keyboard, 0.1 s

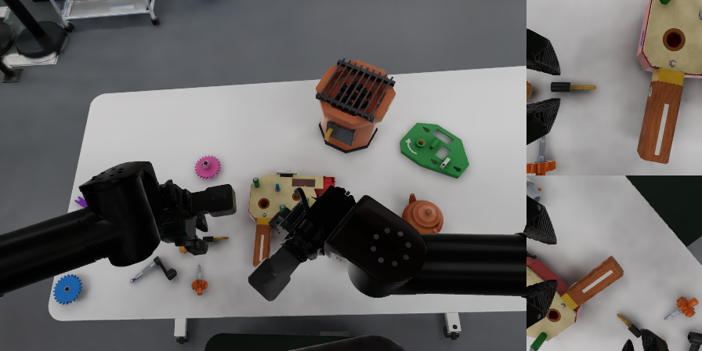R -14 761 216, -20 96 18, -73 -27 63, 43. L -204 826 241, 13 99 3, 11 1 -99, 29. Camera 854, -8 90 42, 100 9 0

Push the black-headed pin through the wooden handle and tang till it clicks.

L> f2
